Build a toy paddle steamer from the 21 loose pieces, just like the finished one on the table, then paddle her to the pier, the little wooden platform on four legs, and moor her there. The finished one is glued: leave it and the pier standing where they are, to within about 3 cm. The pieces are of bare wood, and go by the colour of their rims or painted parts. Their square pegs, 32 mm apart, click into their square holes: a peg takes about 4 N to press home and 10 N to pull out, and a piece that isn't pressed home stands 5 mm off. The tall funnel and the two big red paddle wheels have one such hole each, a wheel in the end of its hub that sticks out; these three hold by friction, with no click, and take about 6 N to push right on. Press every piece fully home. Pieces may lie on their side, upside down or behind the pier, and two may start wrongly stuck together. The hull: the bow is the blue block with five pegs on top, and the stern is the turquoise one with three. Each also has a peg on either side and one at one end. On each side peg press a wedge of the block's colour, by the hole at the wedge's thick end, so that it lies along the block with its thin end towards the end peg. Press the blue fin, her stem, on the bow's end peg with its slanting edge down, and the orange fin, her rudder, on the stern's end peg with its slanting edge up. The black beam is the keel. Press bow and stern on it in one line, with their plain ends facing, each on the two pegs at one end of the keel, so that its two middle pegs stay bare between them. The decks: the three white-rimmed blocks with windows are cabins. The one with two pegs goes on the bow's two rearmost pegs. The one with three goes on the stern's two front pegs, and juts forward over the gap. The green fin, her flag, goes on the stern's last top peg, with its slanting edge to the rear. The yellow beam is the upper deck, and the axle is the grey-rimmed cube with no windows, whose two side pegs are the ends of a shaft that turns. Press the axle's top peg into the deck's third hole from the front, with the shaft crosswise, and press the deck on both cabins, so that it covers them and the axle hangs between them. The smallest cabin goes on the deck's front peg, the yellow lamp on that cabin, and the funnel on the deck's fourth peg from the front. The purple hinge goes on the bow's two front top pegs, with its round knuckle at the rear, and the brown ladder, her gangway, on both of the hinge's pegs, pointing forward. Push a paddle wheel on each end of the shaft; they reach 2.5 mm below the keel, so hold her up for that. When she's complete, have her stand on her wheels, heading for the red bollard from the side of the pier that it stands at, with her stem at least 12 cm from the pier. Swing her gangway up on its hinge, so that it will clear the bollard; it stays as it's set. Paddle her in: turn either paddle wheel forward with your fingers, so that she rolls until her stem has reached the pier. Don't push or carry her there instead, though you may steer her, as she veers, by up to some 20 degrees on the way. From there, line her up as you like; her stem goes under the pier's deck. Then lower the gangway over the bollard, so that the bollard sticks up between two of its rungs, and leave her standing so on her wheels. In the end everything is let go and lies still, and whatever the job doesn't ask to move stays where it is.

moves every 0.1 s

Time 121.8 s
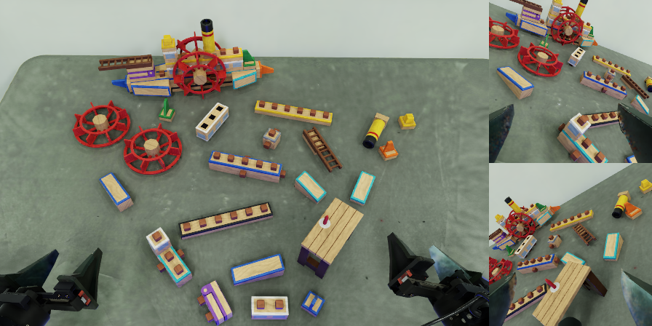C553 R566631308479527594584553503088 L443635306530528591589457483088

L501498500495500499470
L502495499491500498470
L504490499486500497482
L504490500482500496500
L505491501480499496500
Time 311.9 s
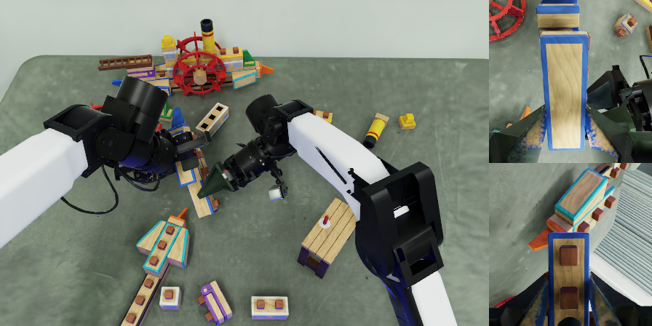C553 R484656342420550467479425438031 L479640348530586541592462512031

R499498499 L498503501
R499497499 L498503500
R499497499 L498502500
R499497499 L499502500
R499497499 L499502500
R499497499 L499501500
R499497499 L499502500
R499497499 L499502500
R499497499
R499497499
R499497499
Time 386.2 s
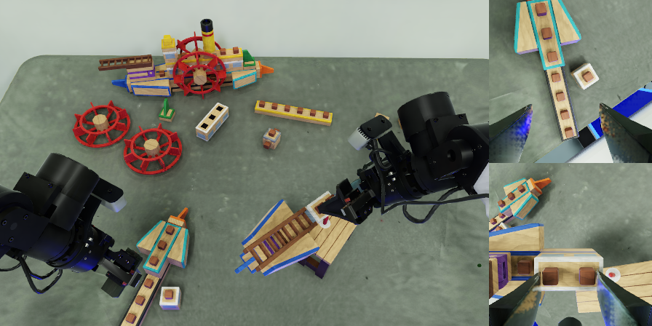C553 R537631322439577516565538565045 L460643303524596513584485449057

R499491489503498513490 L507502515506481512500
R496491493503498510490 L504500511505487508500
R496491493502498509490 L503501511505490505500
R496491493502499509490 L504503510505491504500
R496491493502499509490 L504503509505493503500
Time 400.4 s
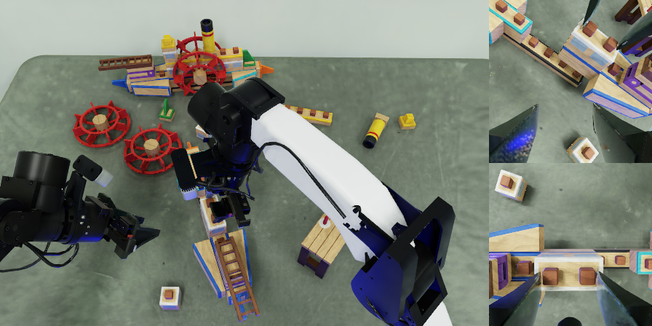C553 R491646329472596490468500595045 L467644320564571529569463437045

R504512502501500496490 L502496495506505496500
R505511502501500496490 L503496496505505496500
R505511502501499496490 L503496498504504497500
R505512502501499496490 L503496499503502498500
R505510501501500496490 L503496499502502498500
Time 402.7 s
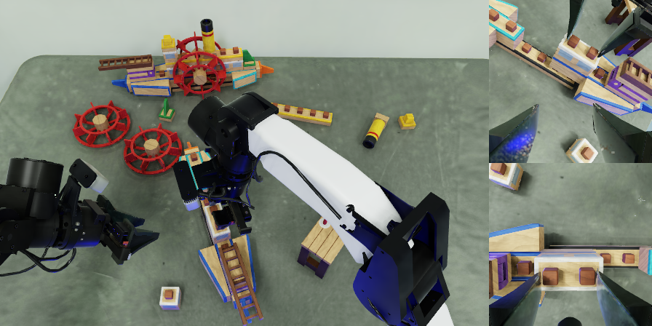C553 R493653329476597490467501594045 L467643319568567530564465432045

R499505501
R498505502
R498505502
R499505502
R499505502
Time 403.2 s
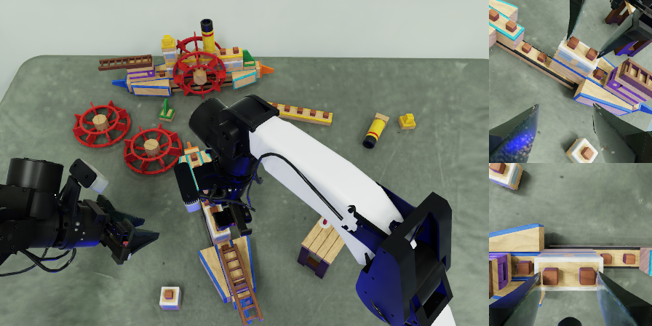C553 R493654329476597491467501594045 L467643319568567530564465432045

R498505502
R499505502
R499505502
R499505501
R499505501
R500504501
hold
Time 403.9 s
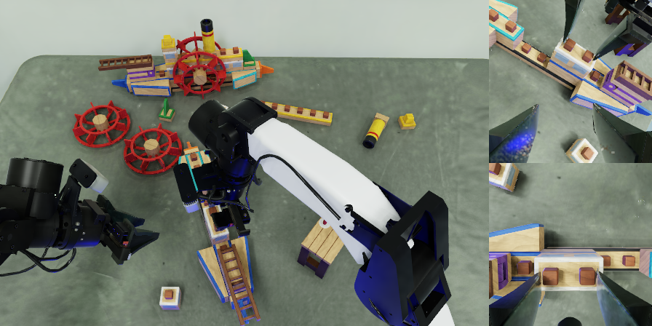C553 R492655329475596491468501595045 L467643319568567530564465432045

hold
hold
R503506499499500499490
R504513499499500497490
R506515498498500496490
R508517498498500494490
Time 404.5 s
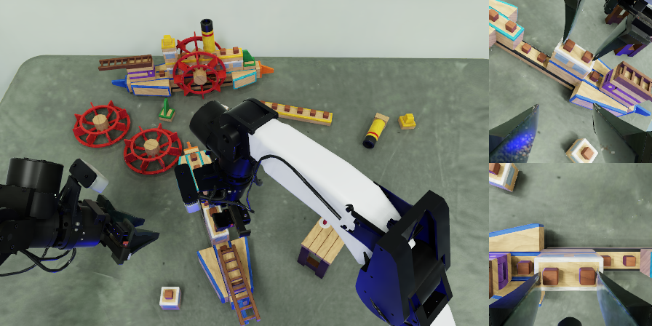C553 R492656329475596491468501595045 L467643319568567530564465432045

R507516498498500495490
R507514498498500495490
R507512498498500495490
R507512498498500495490
R507512498498500495490
R507512498498500495490
R502501499500500498490
R498491501502500502490
R499495500
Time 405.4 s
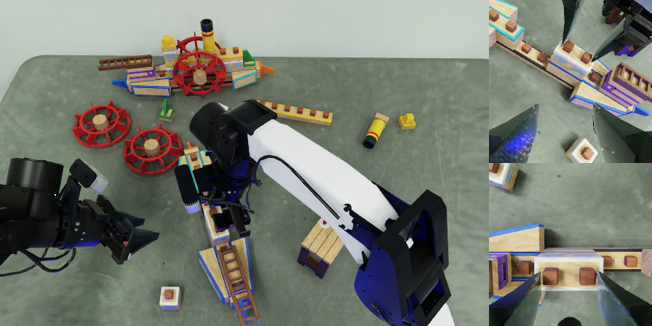C553 R492657329475596490468501595045 L467643319568567530564465432045

R500499500501500500490
hold
R500498500
R499498500
R500498500
R500498500
R500498500
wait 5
R500499500500500500515
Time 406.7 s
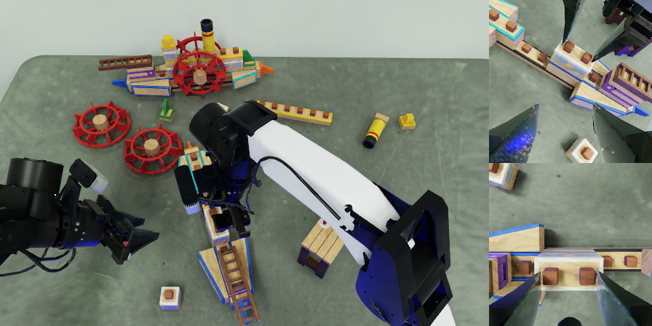C553 R492657329475596491468501595045 L467643319568567530564465432045

R500499500500500500515
R500499500500500500513
R498499502
R497499502
R498500501
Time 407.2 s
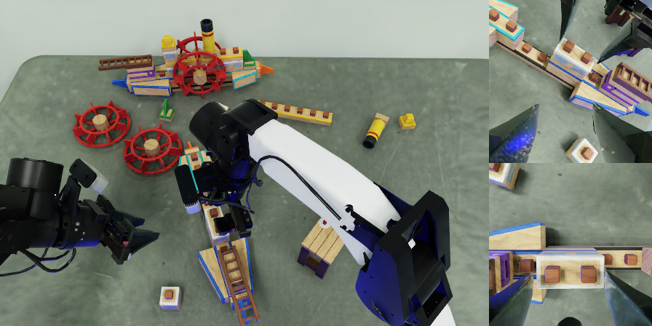C553 R493656329476597491468501595059 L467643319568567530564465432045

hold
R501488503 L499499508500498501486
R504475504 L498498517501497503486
R511468509499504504500 L495499526501495504492
R516470512498508506500 L494499530501493505500
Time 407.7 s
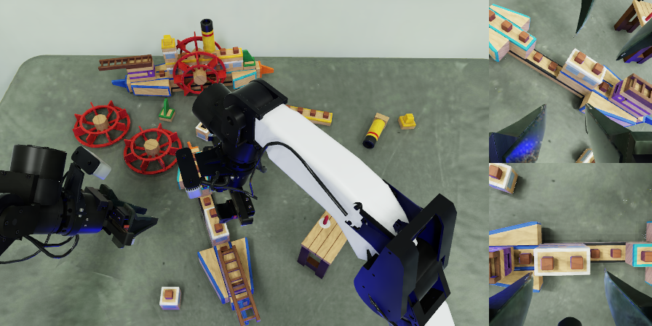C553 R494647332472596493471499596059 L467642325565569533568468434032

R513478510499508505500 L495500523501494504500
R512479512500510509500 L494500526501494504500
R512480515500513512500 L493501532501493505500
R517480521501517515500 L492501537502492506500
R517482521501517515500 L492501537502491506500
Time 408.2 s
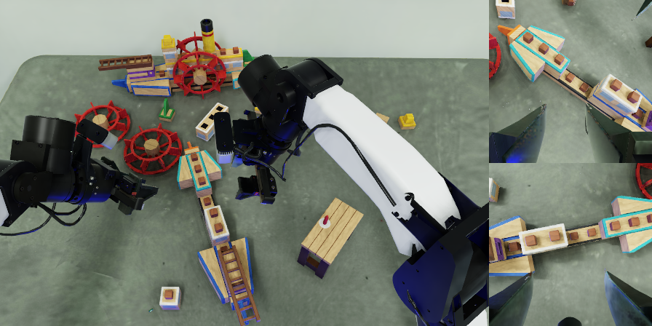C553 R502638339457590500491496600059 L464641339557572540575475439032

R517483518502516516500 L492502537502491505500
R518484517502516517500 L492502537502491505500
R520483515503515517500 L491503538502491505500
R521483514503515518500 L491504538502491505500
R524484510503515518500 L491505537502491505500
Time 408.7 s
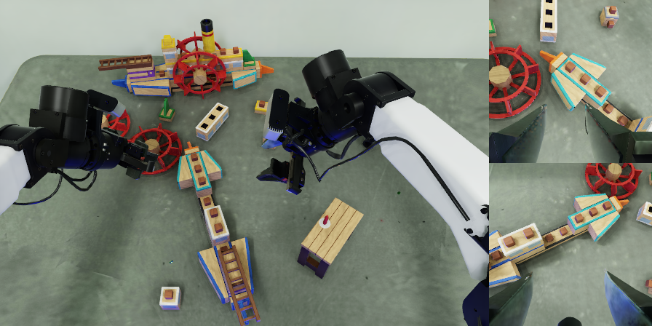C553 R512633344440579514515494599059 L462641355547573549583482447032

R526485508504514518500 L491506537503490504500
R527486503505513518500 L490506537503490504500
R527486500505512518500 L490507538503490504500
R524488497505511516500 L490507537502490504500
R522489496505509515500 L490509537502490504500
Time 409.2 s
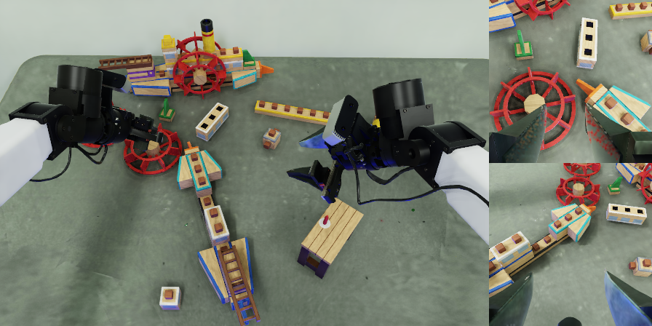C553 R527629343426559533539497592059 L458644374535573559591490459032

R519491494505507512500 L490510534502490504500
R517492493505506511500 L490510533503491504500
R514493493504504509500 L491510529503491503500
R513494493504504508500 L492510526502492503500
R511495493504503506500 L493510523501493503500
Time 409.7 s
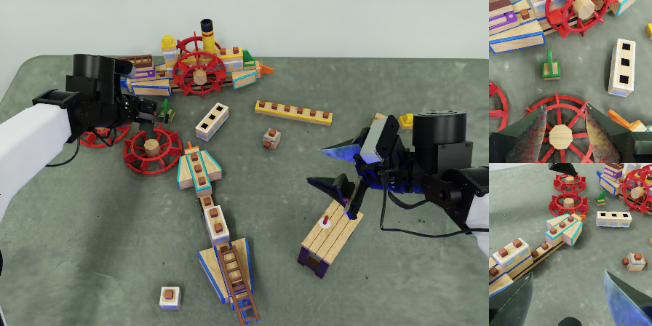C553 R534628339422546542547499588059 L455647388524572565595496469032

R509495494504503506500 L494510521501494502500
R508496495503502505500 L495510517501494502500
R507497495503502504500 L495510515501495501500
R505496497502501503500 L496508510501496501500
R504496498502501502500 L497508509501497501500
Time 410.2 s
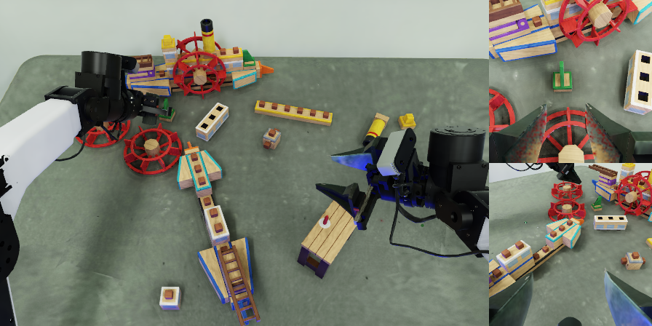C553 R537628337421541545550500587059 L454649394520571568596498473032

R504497497503501502500 L497508510500497501500
R504498497502501502500 L498508508500497501500
R502497499 L498510506
R501496501 L499510506
R501497501 L500510505
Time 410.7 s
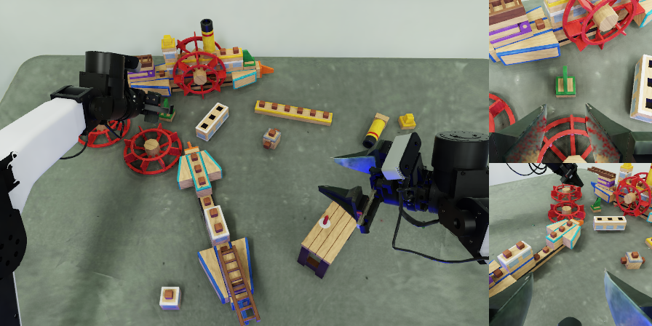C553 R538628336420539546550501586059 L454651397519570569597499475032

R501497501 L499509505
R501497501 L500509506
R500497500 L500508505
L499507503
L499506501
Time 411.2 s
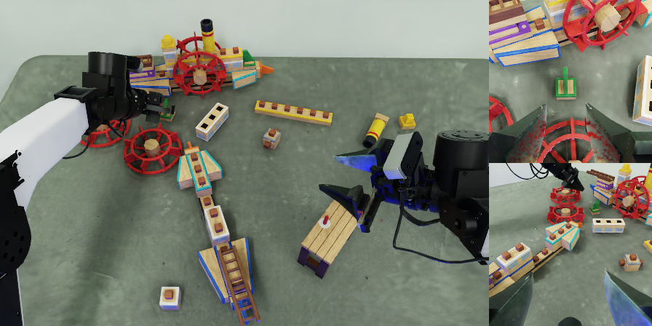C553 R538627336420538547551500586059 L454652399519570569597499475032

L499505501
L499506501
L499506501
L500505501
L500503500
hold
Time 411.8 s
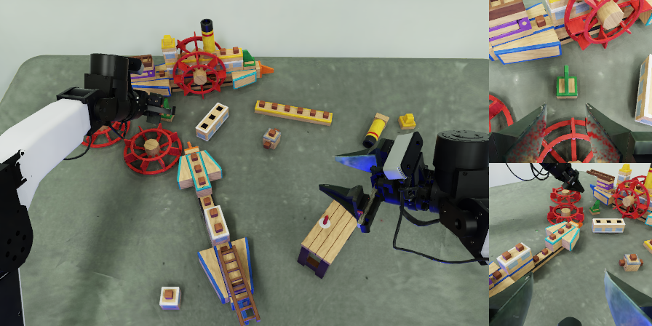C553 R538627336420538547551500586059 L454654399517571569597499476032

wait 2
L501508507
L503516514
L504522518
L504521518
L504516517
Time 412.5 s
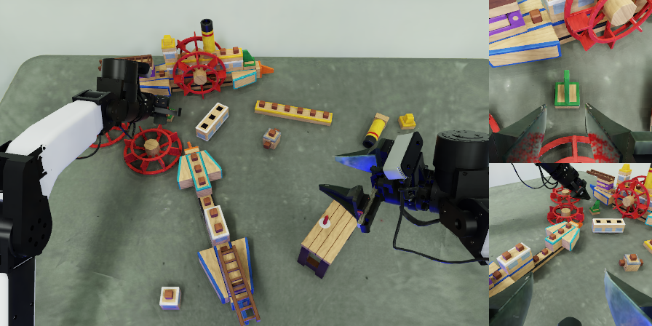C553 R538627336420538547551500586059 L455661405517571568597499476032

L504514516
L503512514
L503511512
L501507507
L501507505
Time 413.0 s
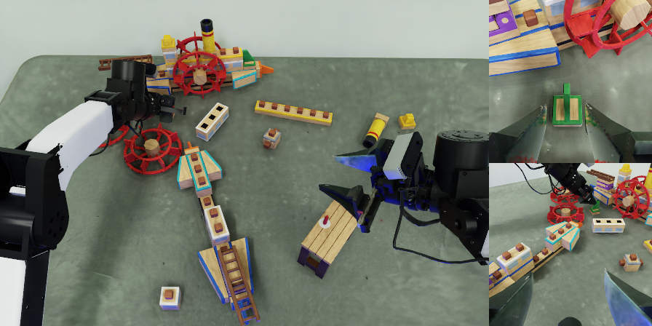C553 R538627336420538547551500586059 L457667411517570569597499476032

L502507505
L502507504
L501507503
L501506504
L501506504
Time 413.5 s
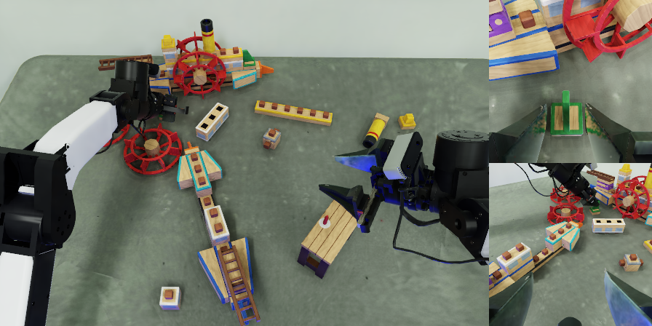C553 R538627336420538547551500586059 L457669414517570569597499476032

L500507503
L501507504
L500505502
L500503500
L500502499
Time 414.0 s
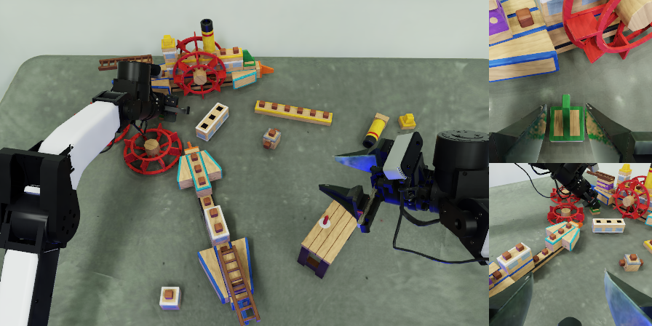C553 R538627336420538547551500586059 L458671415517570569597499476032

L500502499
L500502499
L500502499
L500502499
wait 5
L500500500499500500468
